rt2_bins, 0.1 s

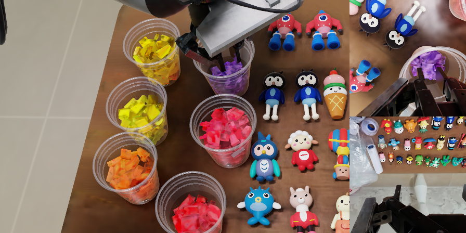R 346 -365 401, 48 -2 -88, 0 100 -2, 88. L 529 126 69, 0 0 -100, -61 79 0, 24. Camera 9 -16 754, 50 25 -83, 14 -97 -21

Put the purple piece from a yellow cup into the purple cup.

0 128 128 128 128 128 128 0 128 128 128 128 128 128 183
